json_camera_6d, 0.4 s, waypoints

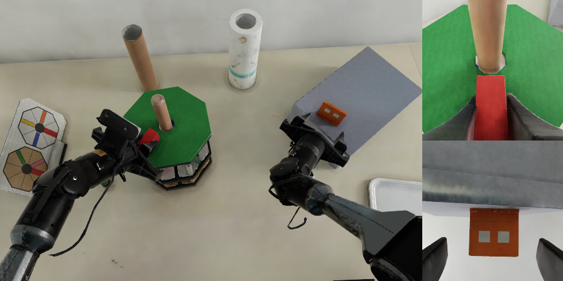R 268 -31 781, 54 -51 67, -81 -54 24, 81. L -136 4 690, 43 -29 86, 82 52 -24, 22. Camera 865, -2 -39 -92
{"right": {"position": [0.268, -0.031, 0.781], "rotation": [-0.236, 0.668, 0.706, -0.807, -0.540, 0.241], "gripper": 0.081}, "left": {"position": [-0.136, 0.004, 0.690], "rotation": [0.377, -0.806, -0.456, 0.822, 0.518, -0.236], "gripper": 0.022}}

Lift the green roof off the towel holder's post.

{"right": {"position": [0.268, -0.031, 0.781], "rotation": [-0.236, 0.668, 0.706, -0.807, -0.540, 0.241], "gripper": 0.082}, "left": {"position": [-0.147, -0.058, 0.546], "rotation": [0.354, -0.817, -0.455, 0.848, 0.486, -0.213], "gripper": 0.000}}
